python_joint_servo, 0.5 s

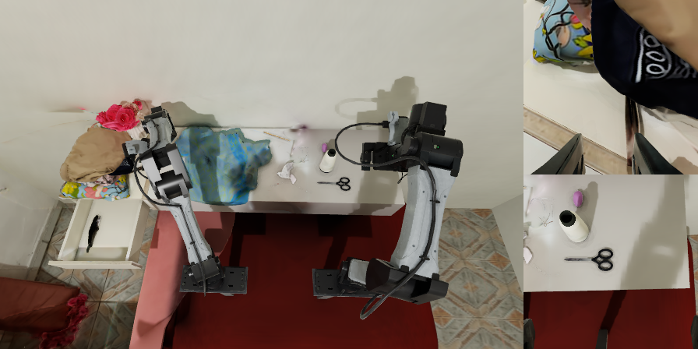R joints -13 78 99 -84 -7 -11, 276 -254 419, 46 2 -89, -1 -100 -2, 98. L joints 23 139 115 -66 -46 -96, 383 502 169, -28 66 -70, 89 45 7, 32. Camera -106 47 1062, 46 2 -89, 3 -100 -1
right.servo_j([-0.234, 1.354, 1.723, -1.472, -0.124, -0.191])
right.gripper.move(0.098)
left.servo_j([0.403, 2.427, 2.009, -1.159, -0.799, -1.671])
left.gripper.move(0.032)

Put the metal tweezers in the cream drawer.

left.servo_j([0.409, 2.554, 2.084, -1.084, -0.799, -1.637])
